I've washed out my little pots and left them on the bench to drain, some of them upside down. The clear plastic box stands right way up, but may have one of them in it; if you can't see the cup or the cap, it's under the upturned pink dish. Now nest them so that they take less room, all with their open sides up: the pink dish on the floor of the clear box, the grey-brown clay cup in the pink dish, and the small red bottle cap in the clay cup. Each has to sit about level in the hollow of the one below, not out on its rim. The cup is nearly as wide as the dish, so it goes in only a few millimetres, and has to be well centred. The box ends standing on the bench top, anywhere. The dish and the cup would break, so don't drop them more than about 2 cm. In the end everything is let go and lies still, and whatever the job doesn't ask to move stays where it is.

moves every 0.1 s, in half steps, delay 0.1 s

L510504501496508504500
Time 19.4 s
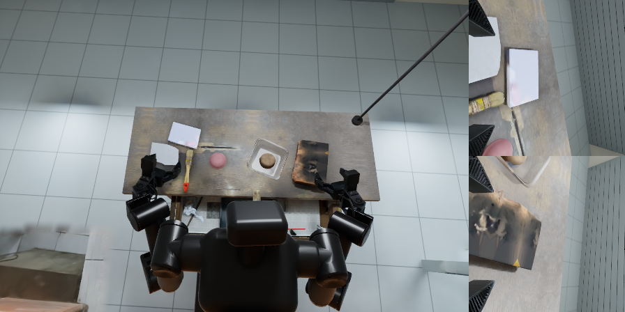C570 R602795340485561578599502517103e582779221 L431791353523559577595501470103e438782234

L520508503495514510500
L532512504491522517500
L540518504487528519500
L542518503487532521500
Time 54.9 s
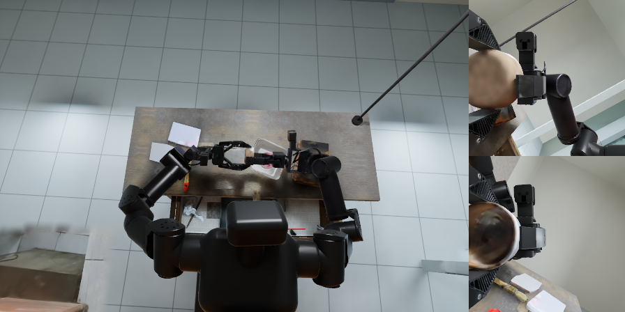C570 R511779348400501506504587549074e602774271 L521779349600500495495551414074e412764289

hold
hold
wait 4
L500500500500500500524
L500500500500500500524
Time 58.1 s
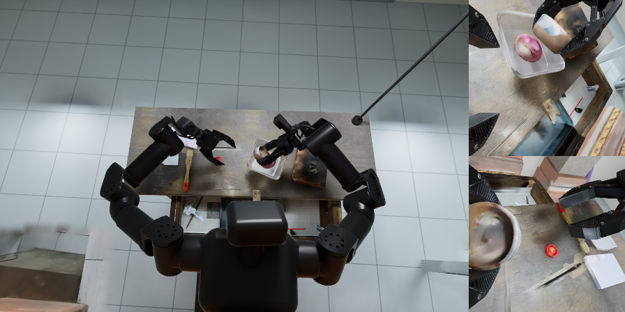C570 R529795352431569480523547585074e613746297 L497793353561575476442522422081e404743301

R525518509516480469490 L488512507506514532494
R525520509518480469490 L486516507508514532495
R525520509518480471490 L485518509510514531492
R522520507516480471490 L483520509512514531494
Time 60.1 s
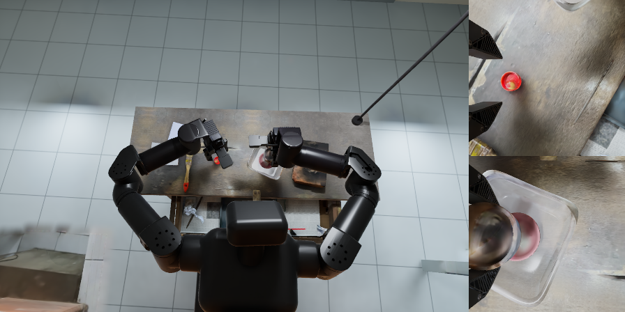C570 R546810358499600499498501600074e607728310 L481809360501600500411500454056e411734312

hold
hold
hold
R488518503502492498490
R478538503502486498490
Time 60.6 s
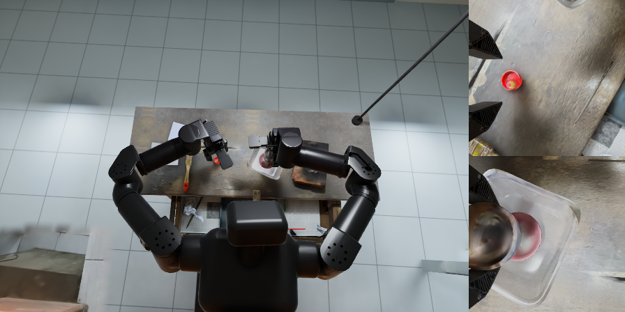C570 R546810359500600500496500600074e607728311 L481810360500600500411500455056e411734312

R484550497500490500490
R496550496
R502538498 L500528500
R500526498 L500550500
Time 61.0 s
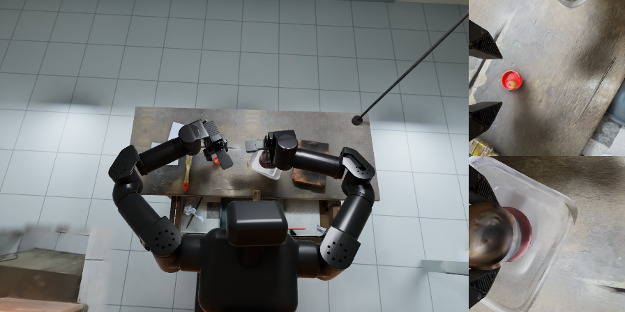C570 R544819359500600501490499600074e604732311 L481811361500600501411501455056e411734312

R500516500 L500556494
R498512498 L502546494
R498508498 L502536496
R500506500 L502530494
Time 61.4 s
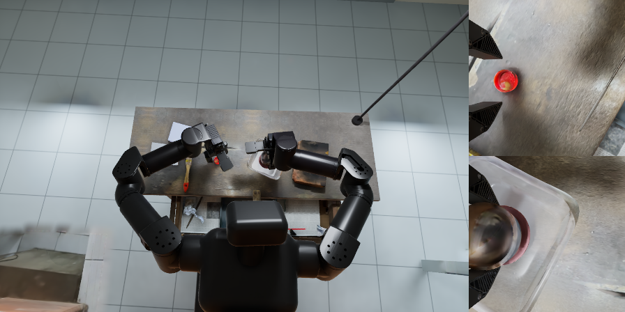C570 R544821359500600501491499600074e604733311 L481819361500600501411500455056e412737312

R500506500 L500526496
R500506500 L502522496
R500504500 L502518496
L502514496
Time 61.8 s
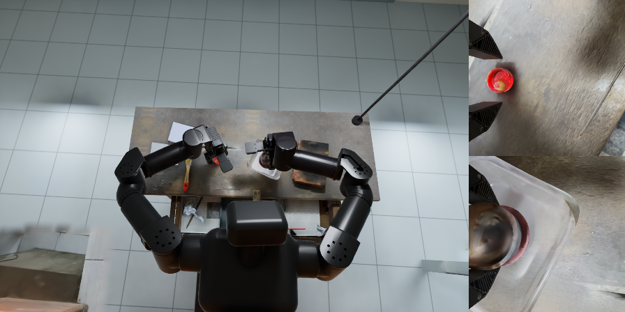C570 R544822358500600501491499600074e604734310 L481823360500600501411500455056e413738312

R500504500 L500514498
L502514498
L502514496
L502512496
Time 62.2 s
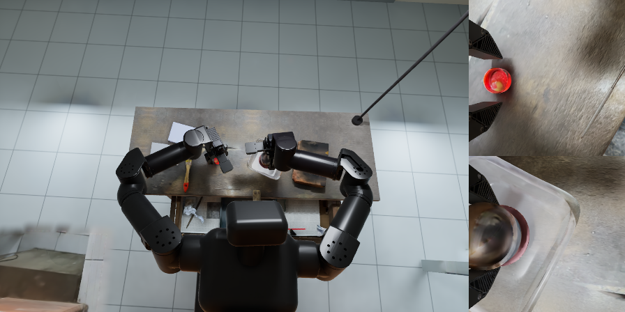C570 R544822358500600501491499600074e604734310 L481825360500600501411500455056e413739312

R498502500500500500516 L500508498500502500467
R500502500500500500516 L502504498500502500467
R500500500500500500514 L502504498498500500475
R500500500500500500506 L502504498498500500490
